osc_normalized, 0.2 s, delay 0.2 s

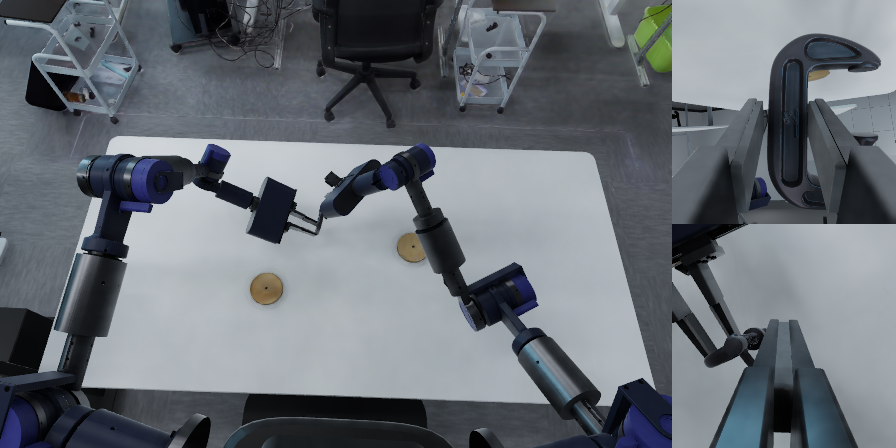R 593 45 208, 31 41 -86, 81 -59 1, 0. L 548 88 111, -13 -87 -48, 97 -21 11, 23. Camera 17 15 1236, 44 1 -90, 5 -100 1

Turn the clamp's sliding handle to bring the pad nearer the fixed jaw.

[-0.044, -0.028, -0.009, 0.000, 0.000, 0.000, 1.00, 0.000, 0.000, 0.000, 0.000, 0.000, 0.000, 1.00]
